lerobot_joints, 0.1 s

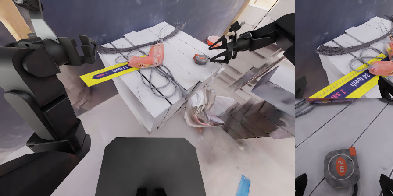R joints -72 42 63 -33 -26 85 -10, 671 -318 651, 21 79 -57, 97 -25 1, 99. L joints 19 -16 4 137 19 7 -83, 517 242 784, 95 -9 -31, -9 -100 0, 99. Torso joints 234. Base. Camera 218 23 956, 50 0 -87, 0 -100 1
{"right_j1.pos": -72.3, "right_j2.pos": 41.9, "right_j3.pos": 62.8, "right_j4.pos": -33.2, "right_j5.pos": -25.6, "right_j6.pos": 85.3, "right_j7.pos": -10.0, "right_grip.pos": 99, "left_j1.pos": 18.7, "left_j2.pos": -15.9, "left_j3.pos": 4.1, "left_j4.pos": 137.0, "left_j5.pos": 18.7, "left_j6.pos": 6.6, "left_j7.pos": -82.9, "left_grip.pos": 99, "t1.pos": 233.5, "forward.pos": 0.0, "left.pos": 0.0, "turn_left.pos": 0.0}

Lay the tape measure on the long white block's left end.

{"right_j1.pos": -71.5, "right_j2.pos": 41.4, "right_j3.pos": 69.5, "right_j4.pos": -34.4, "right_j5.pos": -25.9, "right_j6.pos": 80.9, "right_j7.pos": -15.7, "right_grip.pos": 99, "left_j1.pos": 18.7, "left_j2.pos": -15.9, "left_j3.pos": 4.1, "left_j4.pos": 137.0, "left_j5.pos": 18.7, "left_j6.pos": 6.6, "left_j7.pos": -82.9, "left_grip.pos": 99, "t1.pos": 233.5, "forward.pos": 0.0, "left.pos": 0.0, "turn_left.pos": 0.0}
